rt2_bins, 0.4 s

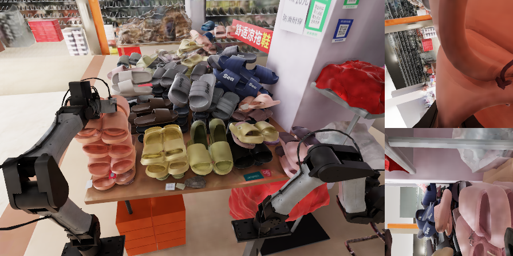R 80 -687 111, 94 -33 0, -1 -4 -100, 98. L 433 325 302, 93 20 -32, -33 2 -94, 15. Camera -367 6 711, 80 -11 -58, -14 -99 0

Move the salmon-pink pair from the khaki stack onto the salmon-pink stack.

0 128 128 128 128 128 128 0 128 128 129 128 127 128 177
